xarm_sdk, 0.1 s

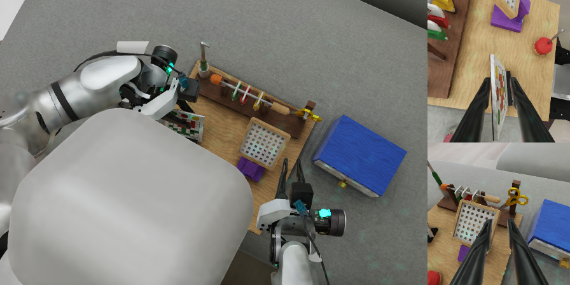R 263 -116 153, 85 39 -34, 42 -91 0, 17. L 258 80 100, 1 -67 -74, -95 -23 20, 22. Camera 114 -53 1007, 14 8 -99, 49 -87 0
right.set_servo_cartesian([262.9, -115.6, 152.8, -179.7, -69.9, 24.4])
right.set_gripper_position(344)
left.set_servo_cartesian([257.7, 80.4, 99.9, 165.2, -40.2, -66.8])
left.set_gripper_position(464)

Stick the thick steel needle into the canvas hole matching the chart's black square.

right.set_servo_cartesian([262.9, -115.7, 152.8, -179.7, -69.9, 24.4])
right.set_gripper_position(353)
left.set_servo_cartesian([258.3, 80.8, 100.1, 165.2, -40.3, -66.7])
left.set_gripper_position(477)
